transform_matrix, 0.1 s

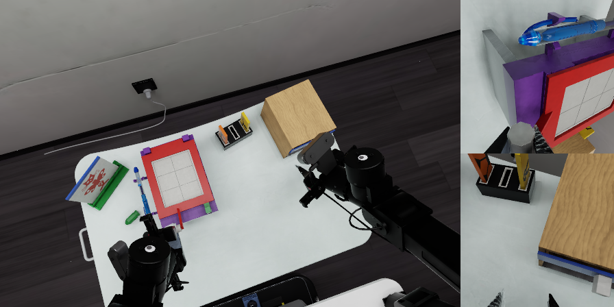R 367 -222 128, 62 28 -73, 40 -92 -1, 30. L 327 110 151, 48 -26 -84, 86 -1 50, 17. Camera 303 -3 807, 21 -9 -97, -34 -94 1
right matrix: 0.674 0.399 0.622 0.367 0.282 -0.917 0.282 -0.222 0.683 -0.015 -0.730 0.128; gripper: 0.030
left matrix: 0.139 0.865 0.483 0.327 0.965 -0.010 -0.261 0.110 -0.221 0.502 -0.836 0.151; gripper: 0.017

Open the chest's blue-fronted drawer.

right matrix: 0.707 0.130 0.695 0.378 0.088 -0.991 0.097 -0.270 0.702 -0.008 -0.712 0.124
left matrix: 0.135 0.878 0.458 0.321 0.969 -0.020 -0.247 0.113 -0.208 0.477 -0.854 0.143; gripper: 0.004
